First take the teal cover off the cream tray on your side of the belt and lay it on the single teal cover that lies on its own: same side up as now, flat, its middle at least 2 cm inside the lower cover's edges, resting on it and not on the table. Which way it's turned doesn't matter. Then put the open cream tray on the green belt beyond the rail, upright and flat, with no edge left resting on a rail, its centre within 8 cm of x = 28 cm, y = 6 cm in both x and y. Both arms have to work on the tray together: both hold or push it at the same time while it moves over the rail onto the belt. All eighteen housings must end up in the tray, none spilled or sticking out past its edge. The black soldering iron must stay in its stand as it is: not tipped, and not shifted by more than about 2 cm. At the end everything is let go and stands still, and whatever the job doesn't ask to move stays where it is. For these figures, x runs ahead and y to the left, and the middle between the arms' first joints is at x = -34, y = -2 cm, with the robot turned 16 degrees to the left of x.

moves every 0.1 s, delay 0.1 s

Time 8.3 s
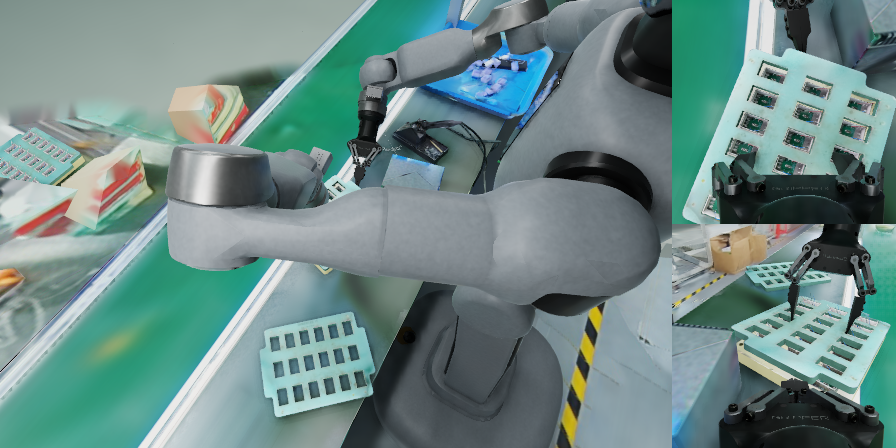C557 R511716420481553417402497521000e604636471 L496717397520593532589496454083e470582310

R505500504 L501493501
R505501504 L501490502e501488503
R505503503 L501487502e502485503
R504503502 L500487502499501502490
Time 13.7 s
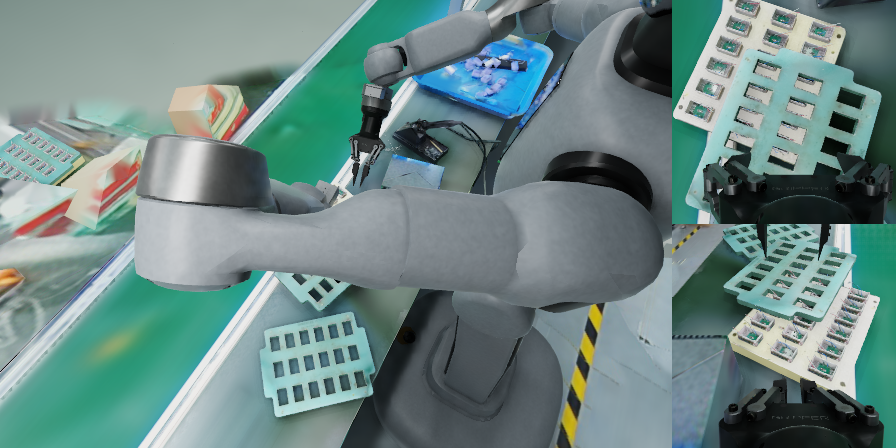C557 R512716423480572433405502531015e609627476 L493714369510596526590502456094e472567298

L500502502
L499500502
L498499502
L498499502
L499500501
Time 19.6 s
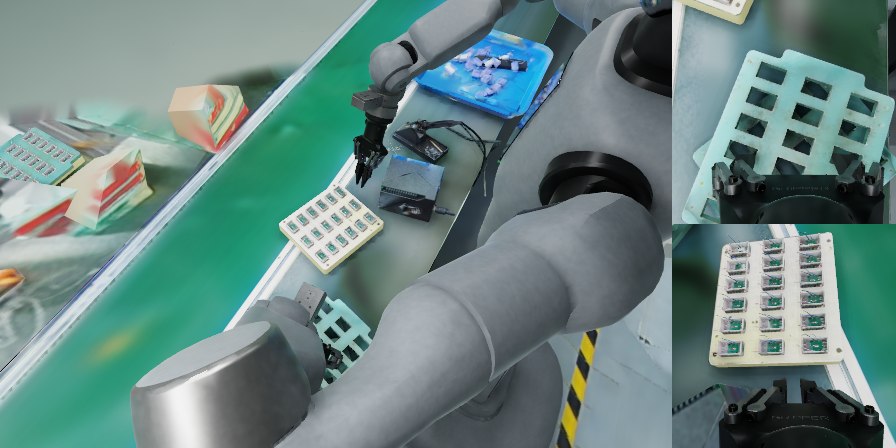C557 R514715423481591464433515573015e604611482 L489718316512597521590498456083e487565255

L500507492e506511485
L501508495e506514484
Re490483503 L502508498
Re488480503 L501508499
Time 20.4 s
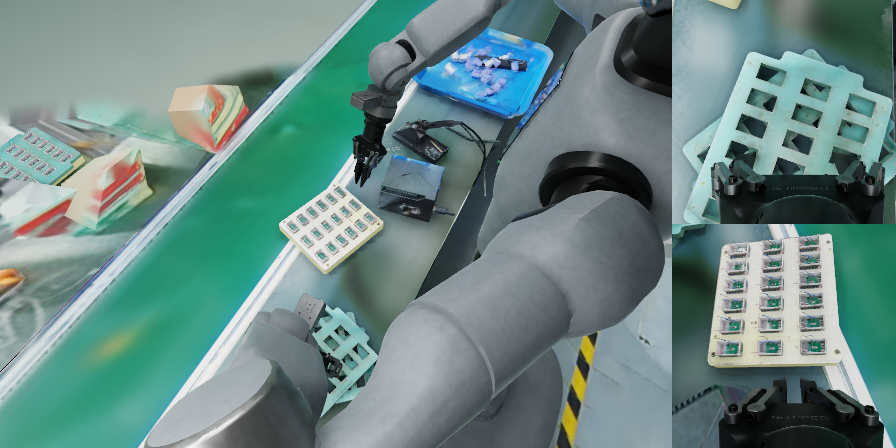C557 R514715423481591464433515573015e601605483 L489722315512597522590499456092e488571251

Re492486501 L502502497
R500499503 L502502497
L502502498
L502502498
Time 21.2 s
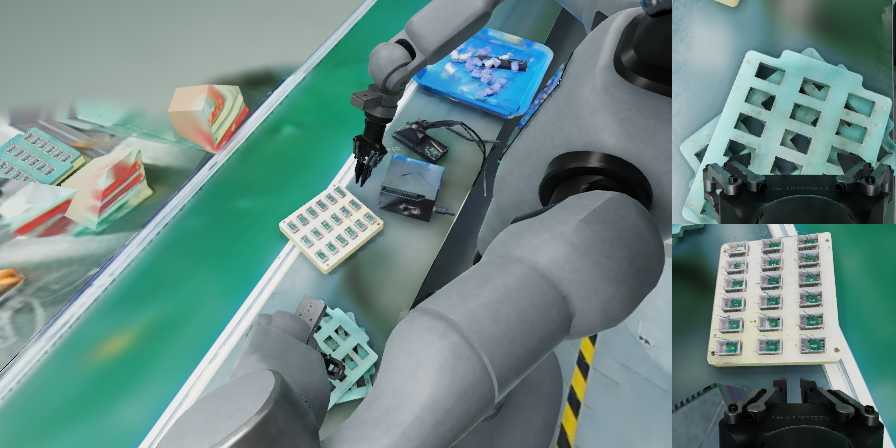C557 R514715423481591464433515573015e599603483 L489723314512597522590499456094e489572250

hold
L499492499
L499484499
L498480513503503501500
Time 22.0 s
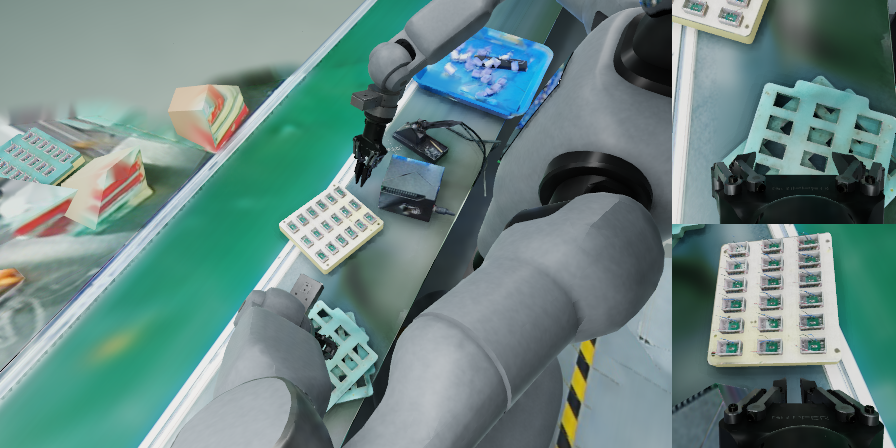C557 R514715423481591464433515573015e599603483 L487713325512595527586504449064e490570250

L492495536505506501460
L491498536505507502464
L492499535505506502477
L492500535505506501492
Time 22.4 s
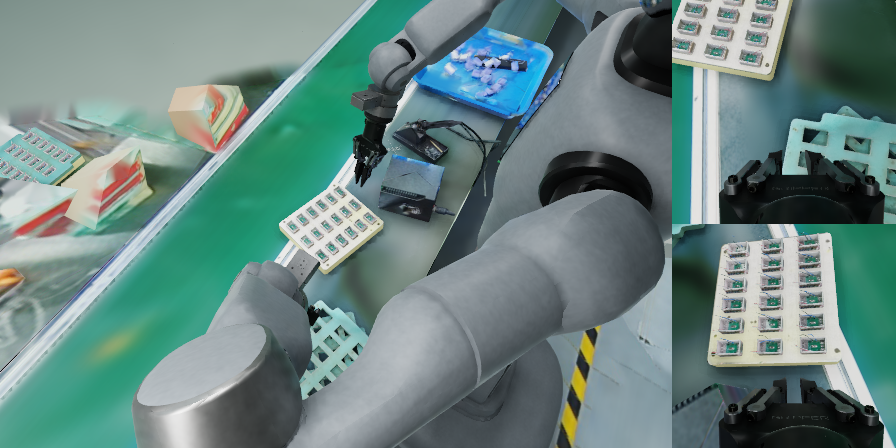C557 R514715423481591464433515573015e599603483 L484712340513594533581510442018e484570259

L492501536505506501500
L491502536505506502500e488509521
L492503536505506502500e489511520
L492504536505506501500
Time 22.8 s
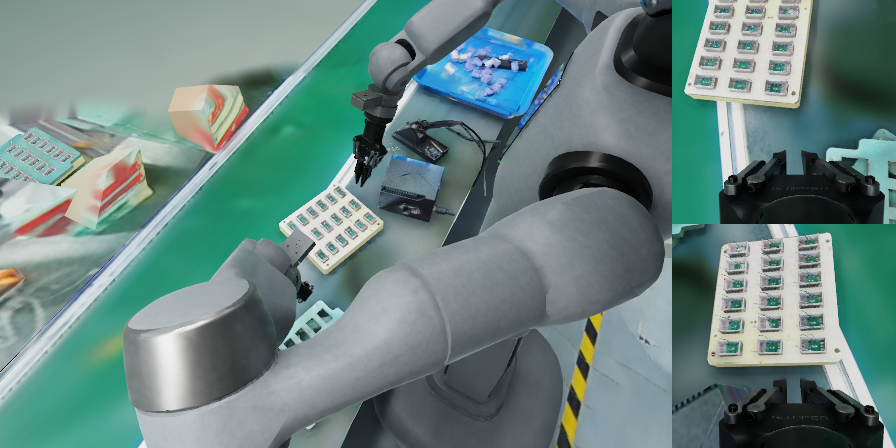C557 R514715423481591464433515573015e599603483 L481712355514591538575515436017e478572268

L492504533505506501500
L493503521503504501500
L495503517503503501500
L496503518503503501500
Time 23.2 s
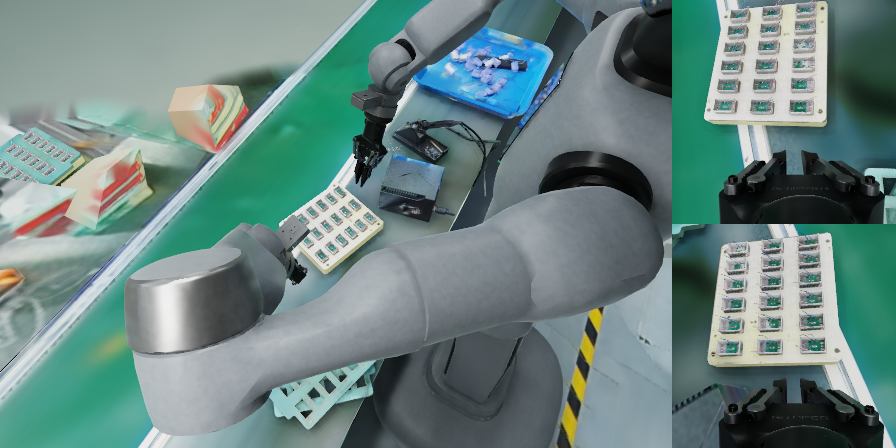C557 R514715423481591464433515573015e599603483 L478713365515589542571520432017e475575276

L496504517502503501500
L496503514502502501500
L497502511e498507504
L498502509502502500500
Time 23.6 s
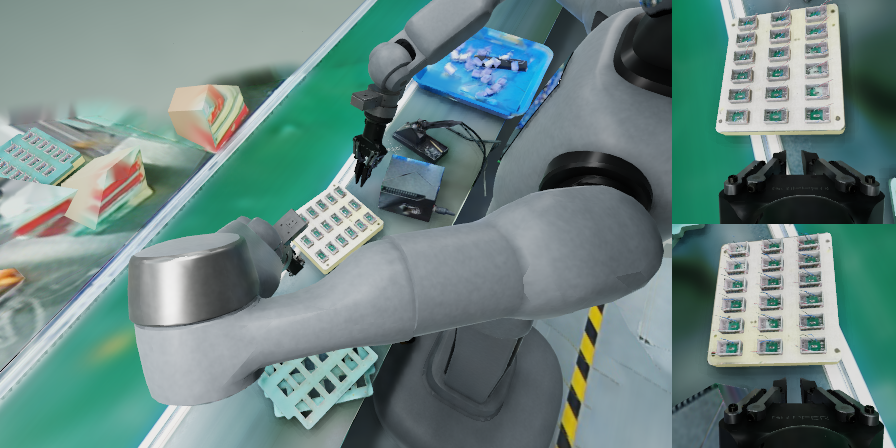C557 R514715423481591464433515573015e599603483 L477715371516588544568523431017e473577280

L499502508
L498502507
L499501509501501500500
L499501508501502500500
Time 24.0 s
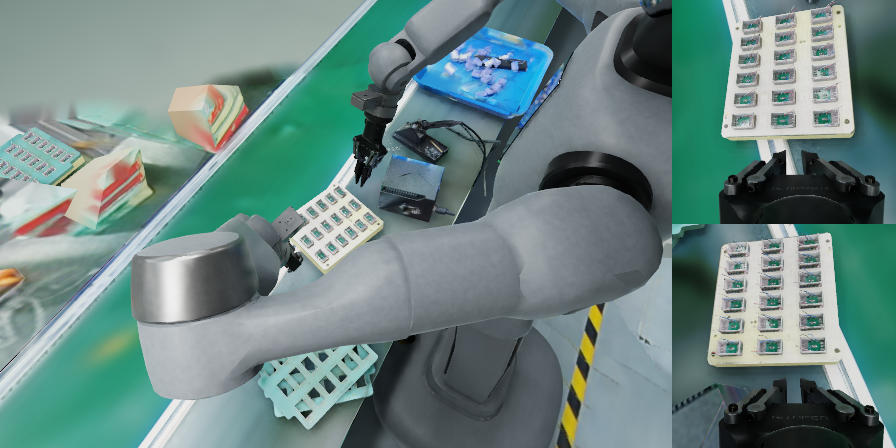C557 R514715423481591464433515573015e599603483 L476715373516588545567524430017e473578281

L500501505
L500500502
hold
hold
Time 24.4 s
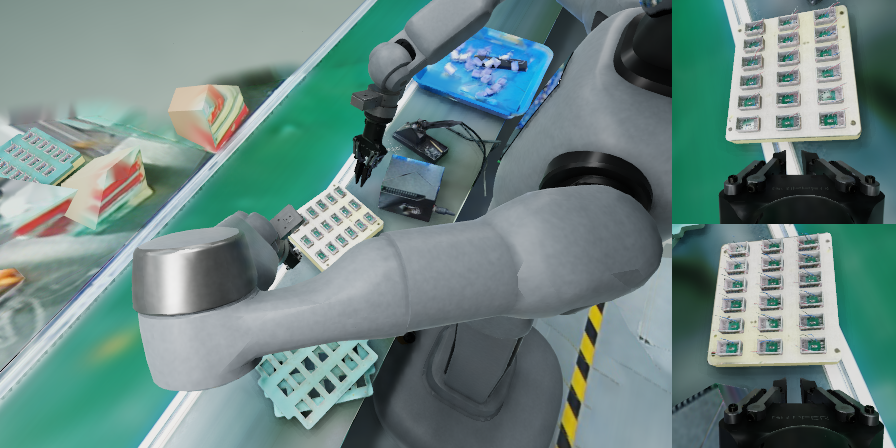C557 R514715423481591464433515573015e598603483 L476715374517587546566524429017e472580284

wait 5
R495514495 L505514504
R491526492 L510526507
R496522493 L509521504
R498510497 L503507504
R496503497e486491499 L501500506
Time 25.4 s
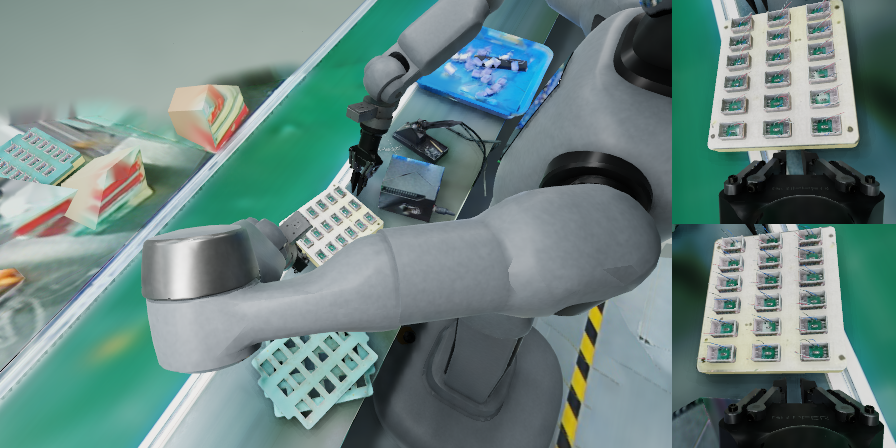C557 R511722420481591464433515573015e594606482 L479722376517587545566524429017e471583287

R495499493499500500500e485487499 L505498507501500500500
R495495495499499501500 L507495508502501499500
R492492490498499503500 L511492512503501499500
R490489486497499503500 L514490515504502498500e500503497
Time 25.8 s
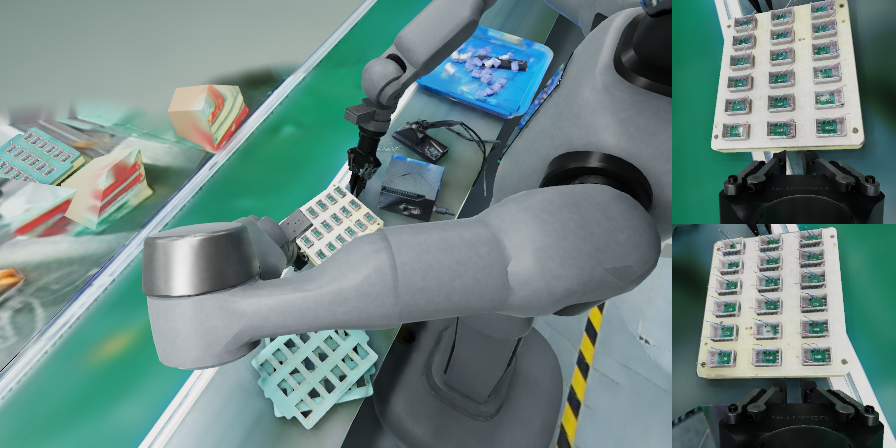C557 R511722419482591464433516573015e590603481 L479722377516588545566524429017e471584287

R489487483496498503500e489490499 L516488518505502497500e500504497
R488486480495498504500e487488498 L517487520505502497500
R486485480496497504500 L517486520505503497500
R487479480496498504500 L517480520505503497500
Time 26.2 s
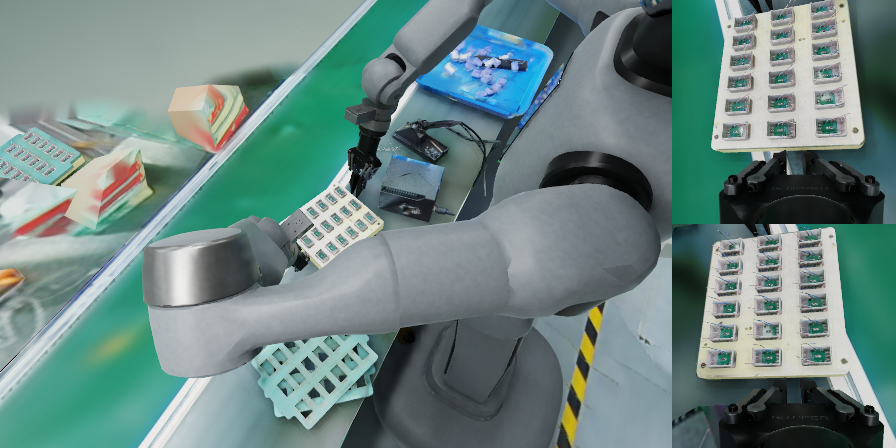C557 R511722419482591464433516573015e589600481 L479722377516588546567524429017e471584286

R488473481496498504500 L517474520505503497500
R488476482496498504500 L517476520506503498500
R488481481495498504500e494492499 L517482520505503498500
R488484480495498504500e494494499 L518486519505502497500
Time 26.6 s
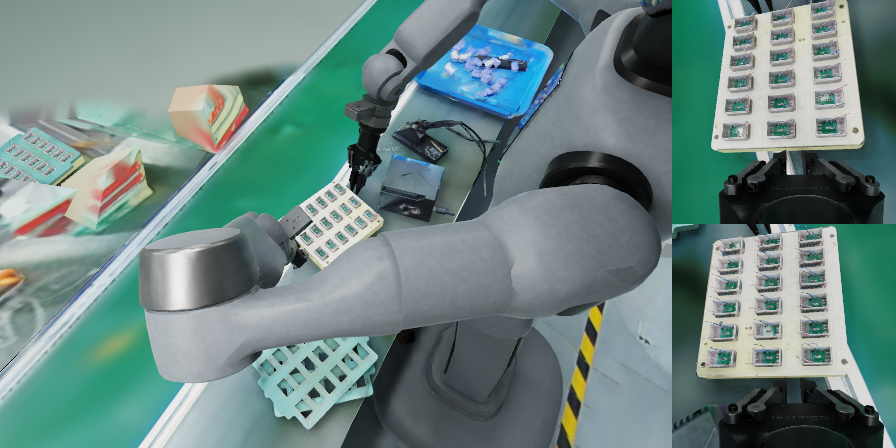C557 R511719419482591464434516573015e589598482 L479719377516587546566525429017e472583285

R488486481496497504500 L518486519505502497500
R488487481496498504500 L518486519505503497500
R488486481496498504500 L518486519505503497500
R488486481495498504500 L518486519505503497500
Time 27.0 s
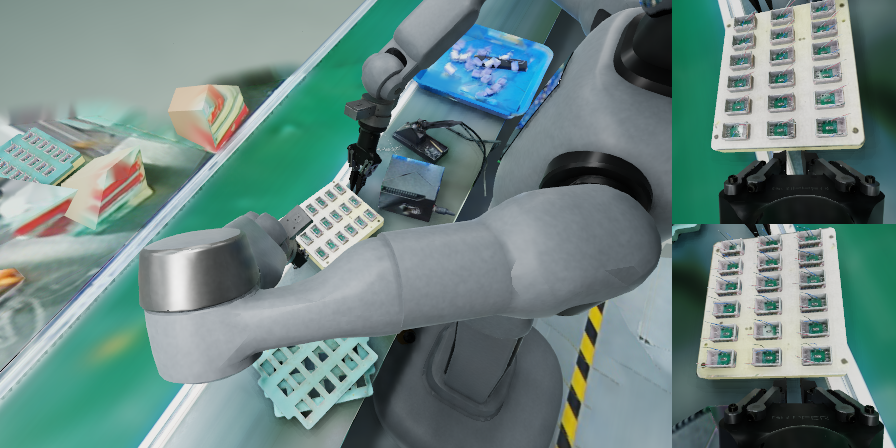C557 R510718419481591464433515573015e588597481 L479719377516587546566525429017e472583285

R489486480495498504500 L518486519505503497500
R489486481495498504500 L518486520505503497500
R485486486495497503500 L513486525505503497500
R481486490495497503500 L508486531505502498500
R471487502496497504500 L499485542506502498500
R467487507496497504500 L495485549505502498500
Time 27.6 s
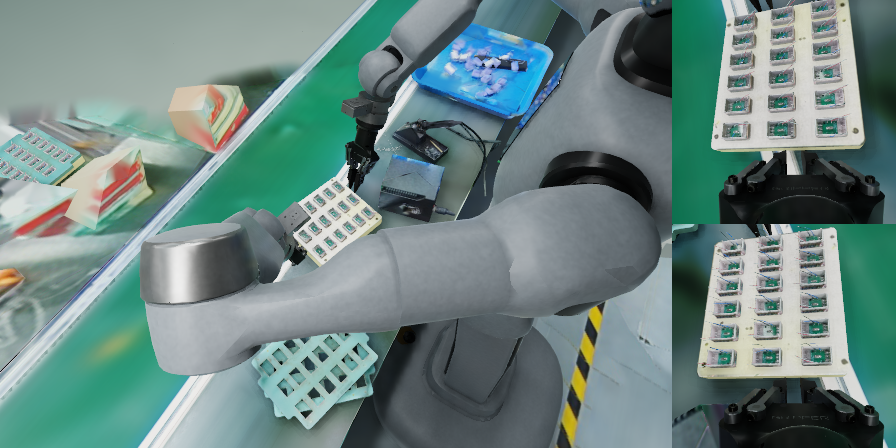C557 R508718422483591463433517572015e586597481 L476719380516588545567524430017e471583288

R472486501496497504500 L500485542506502498500
R472486500496497504500e484493495 L501485542506502498500e498508514
R469487502495496504500e481495494 L499487545505502497500
R465487508496497504500 L495485551506502498500
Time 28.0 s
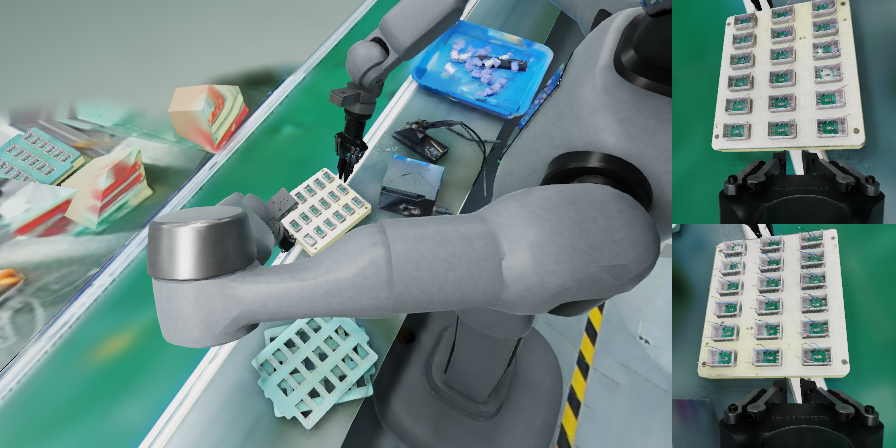C557 R501718431483591462432517571015e582595479 L470720389516588545568524430017e470586295

R464487508496497504500 L495484552507502498500
R465488507496496504500 L496486552506502497500
R466489506496497504500 L497485552506502497500
R466491506496497503500 L498485552506502498500e501513524
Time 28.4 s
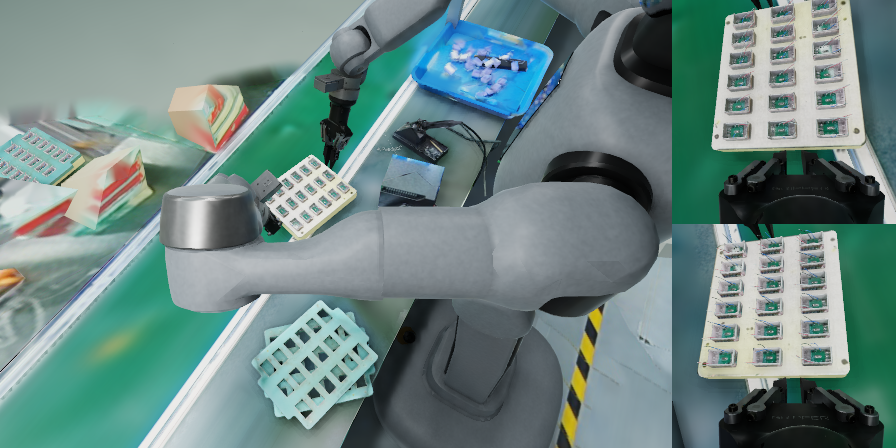C557 R491718443483591462431516571015e576596477 L461719400515588546568524431017e470590304

R465491506495496503500 L498486553506502497500e502515525
R465491505496497504500e480514488 L498486553506502497500
R465492505496497504500e480516487 L498486554507502498500
R463492504495497504500 L497488553506502498500
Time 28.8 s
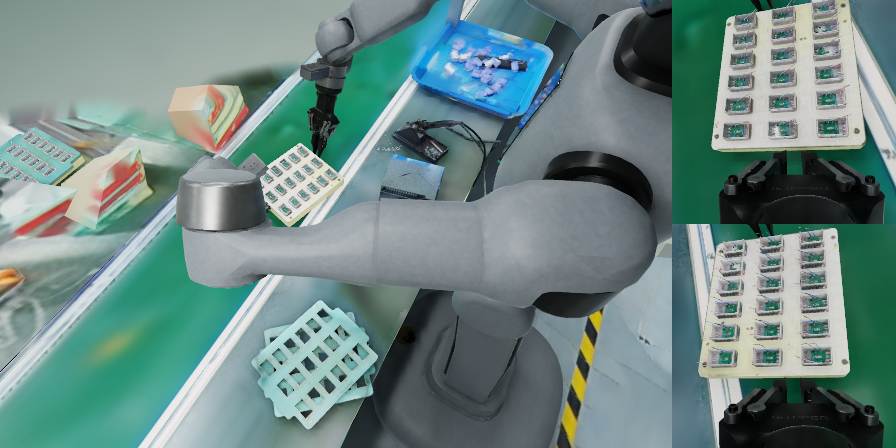C557 R483719454484591462430516570015e568600472 L453720411515588546569524432016e471595313

R463492503496497503500 L498487552506502497500
R463495503496497503500 L498489554506502498500
R464497502495498504500 L500492552506502498500
R471498497496498503500 L506491547506502497500e511521526
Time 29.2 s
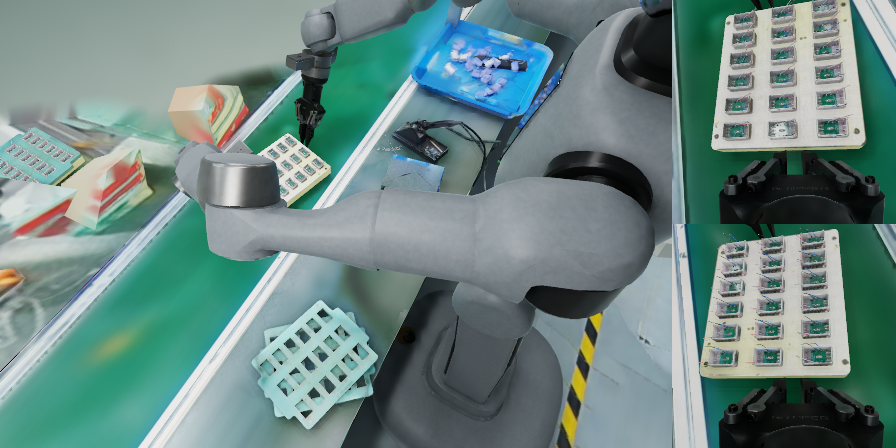C557 R474720464484591462429516568016e559607465 L445722421514588546570524433016e473601323

R481499492497499503500 L508493532505502498500e507515513
R488500490498499502500 L509496520504501498500
R494501490 L511497515503502498500
R495500492498500501500 L509496511502502499500
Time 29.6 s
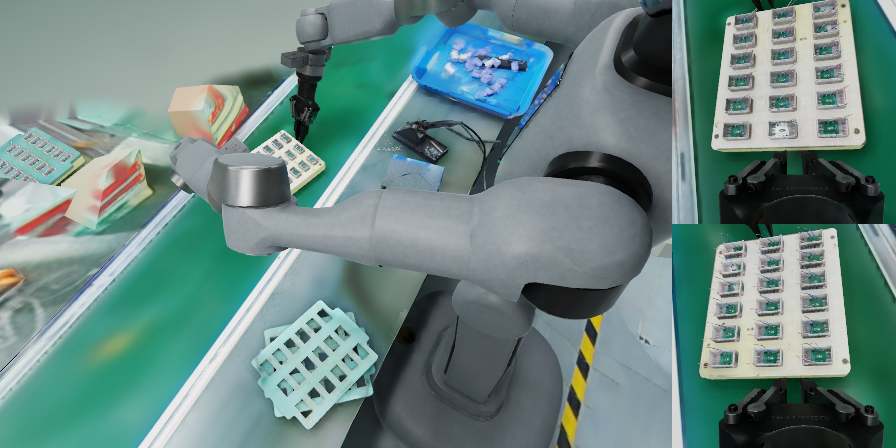C557 R472722467484591462429516569015e555612460 L442723424514587546570525433016e475606327

R497499494 L507496508
R498498496 L505497506
R499499498499500501500 L503498504501500499500
R500499500 L501499502
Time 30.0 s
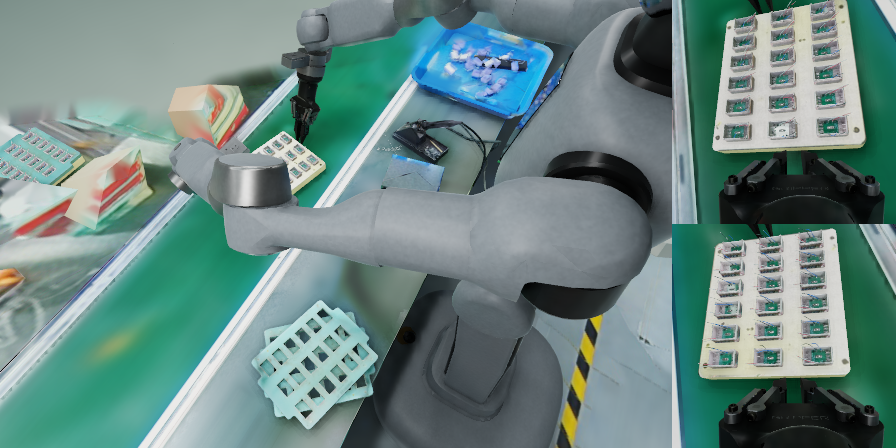C557 R472722467483591462429516569015e555613460 L443723424514587547570525433016e475606327

R501500502500500500500 L499500500
R502501503 L498500498500500500500
R503501502 L498500498
R503502501 Le500504497
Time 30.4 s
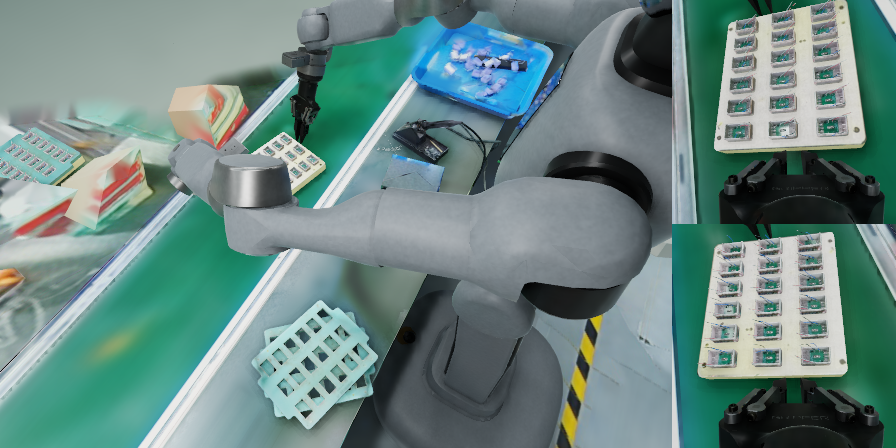C557 R472722468482591462429515569015e555613460 L443723424515587547570525433017e475607327

R503502501 Le500504497
R502501501
R502502500
R502502500
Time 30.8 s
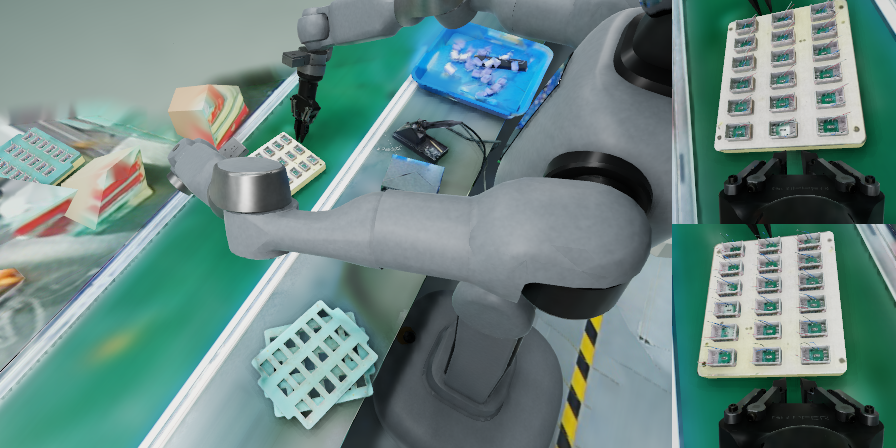C557 R472722468482591462429515569015e555613460 L443723424515587547570525433017e475608327

R502501499
hold
hold
R500499502
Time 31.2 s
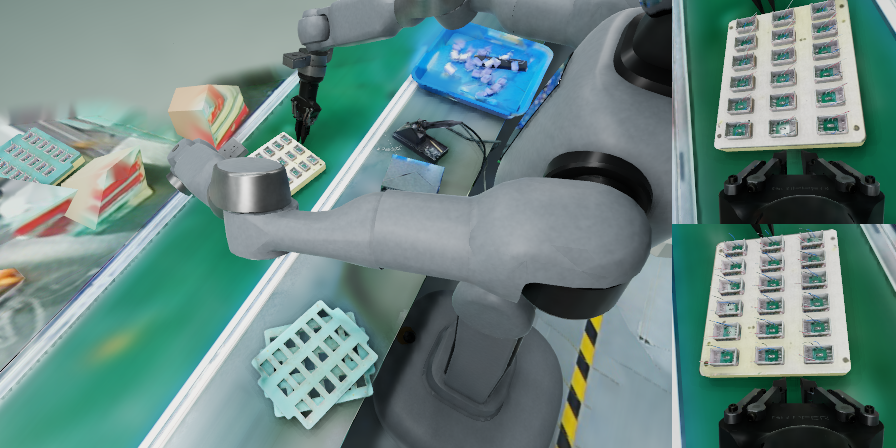C557 R473723468483591462429516569015e555613460 L442723424514587547570524433017e475608326

hold
hold
hold
hold
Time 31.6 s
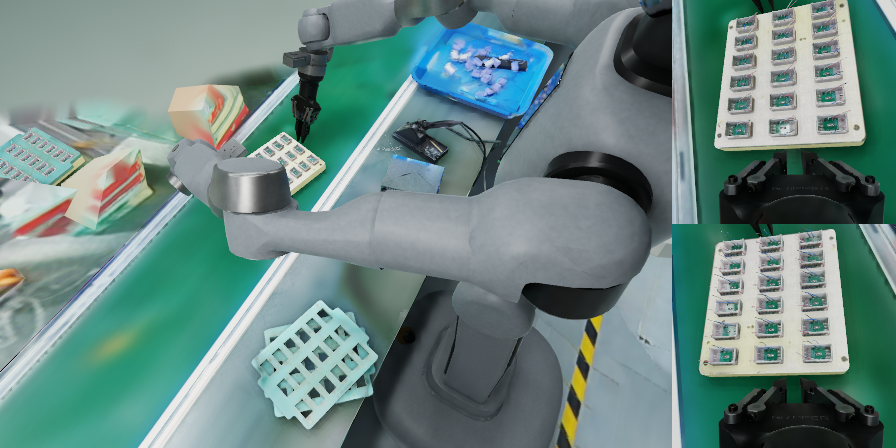C557 R473722468483591462429516569015e556611461 L442723424514587547570524433017e475606326

hold
R502491503 L498491497
R505482506 L495482495
R506469508500500500540 L492468495500500501540
R507462506500500500540 L494460495500500500540
R505461504500500500540 L497460497500501500540
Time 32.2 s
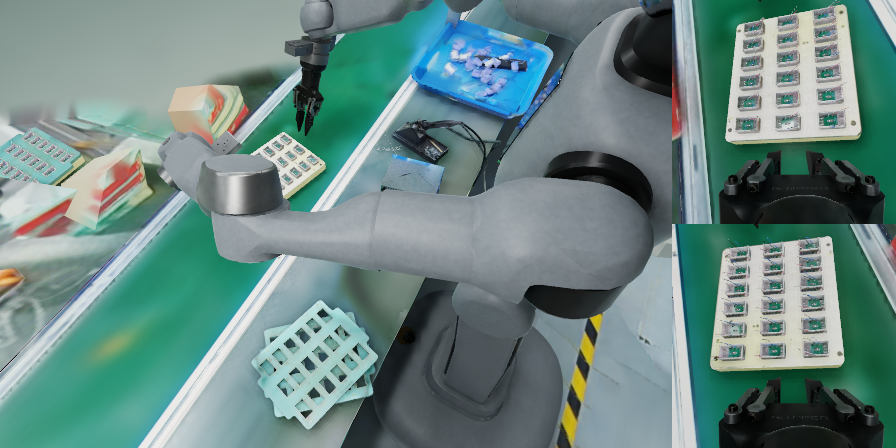C557 R475712471483591462430516570045e560604466 L439712421514588546570524433047e473601322

R504464502500499500540 L498464498500501500540
R502480499500499500540 L501479501501501500540e497493490
R501493499500500500531 L500493502501500500531e499501494
R502501498500500500516 L503501500500500499515
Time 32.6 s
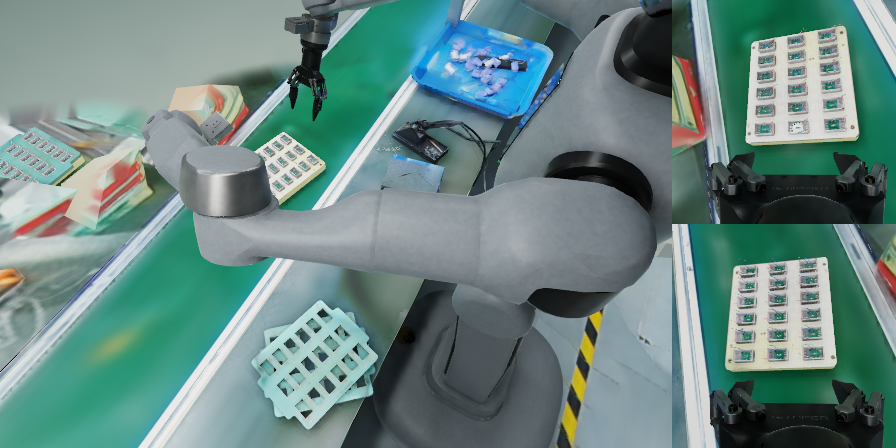C557 R476702472483591462430515569095e564596470 L438703420514587547570525433098e471595318

R501501500500500500506 L502501500500500500505
hold
hold
hold
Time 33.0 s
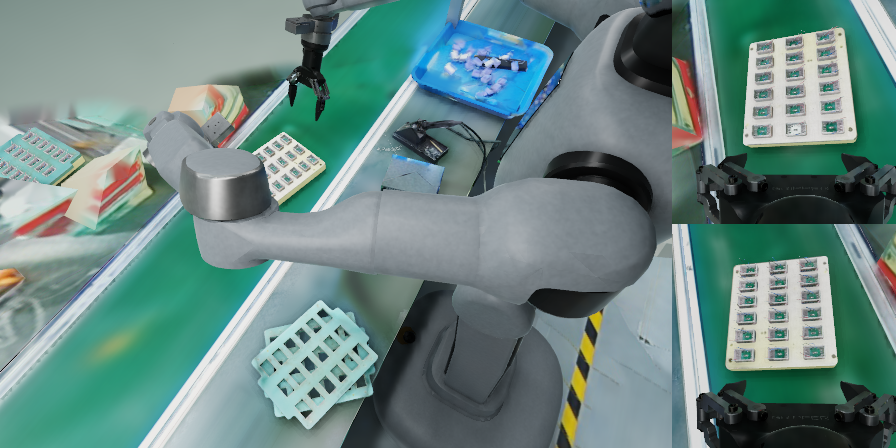C557 R476702472483591463430515570101e564596471 L439703420514587547570525433102e471595317

hold
hold
hold
hold
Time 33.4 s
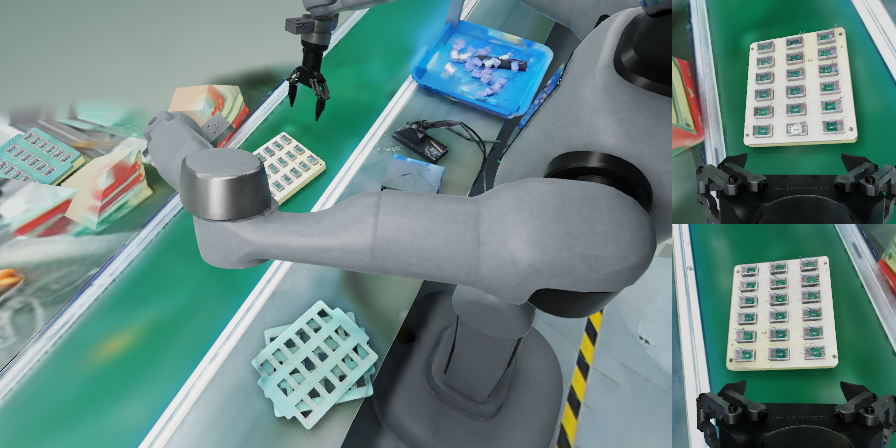C557 R476702472483591463430515570101e564596470 L439703420514587547570525433102e471595317

hold
hold
hold
hold
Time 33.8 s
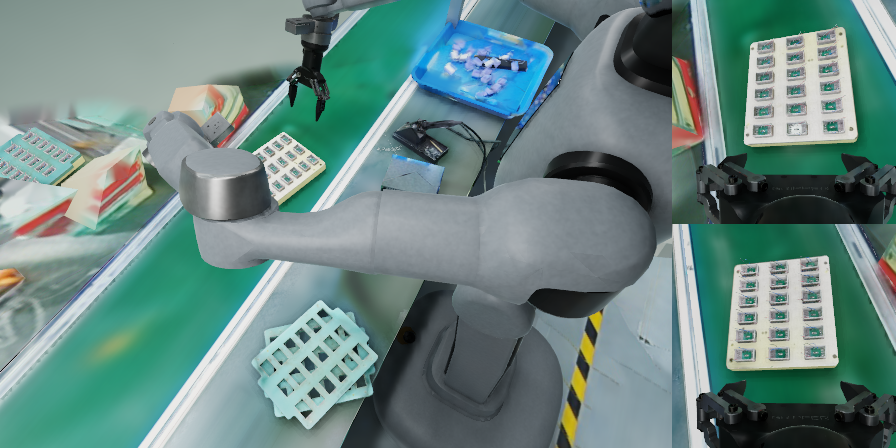C557 R476702472483591463430515570101e564596470 L439703420514587547570525433102e471595317

hold
hold
hold
hold
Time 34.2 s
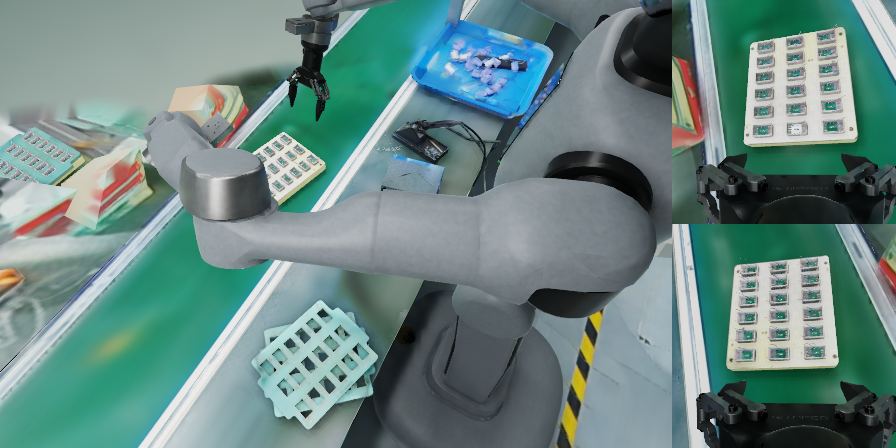C557 R476702472483591463430515569101e564596470 L439703420514587547570525433102e471595317

done
